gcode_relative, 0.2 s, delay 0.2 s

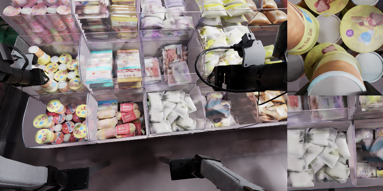R 274 -325 355, 49 1 -87, -2 -100 -2, 98. L 426 388 158, 41 2 -91, 7 -100 1, 45. Camera 83 -38 705, 39 -7 -92, -8 -100 4

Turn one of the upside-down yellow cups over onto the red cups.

T1 G91 G1 X3.1 Y20.3 Z-4.2 A4.9 B-0.6 C1.2 S98.2
T2 G91 G1 X4.5 Y-5.4 Z20.6 A0.0 B0.6 C2.0 S34.3
